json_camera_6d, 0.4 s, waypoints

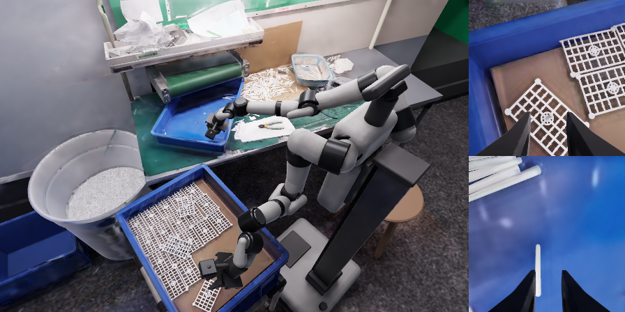R -108 -112 1352, -34 53 77, -88 -46 -7, 18. L -72 381 825, -67 63 40, -31 -72 62, 25. Camera 983, 0 -66 -75
{"right": {"position": [-0.108, -0.112, 1.352], "rotation": [-0.320, 0.708, -0.629, -0.884, -0.463, -0.071], "gripper": 0.018}, "left": {"position": [-0.072, 0.381, 0.825], "rotation": [-0.677, -0.291, -0.676, -0.306, -0.724, 0.618], "gripper": 0.025}}

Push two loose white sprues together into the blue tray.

{"right": {"position": [-0.096, -0.150, 1.310], "rotation": [-0.327, 0.709, -0.624, -0.878, -0.472, -0.076], "gripper": 0.018}, "left": {"position": [-0.072, 0.381, 0.825], "rotation": [-0.678, -0.291, -0.675, -0.306, -0.724, 0.618], "gripper": 0.026}}
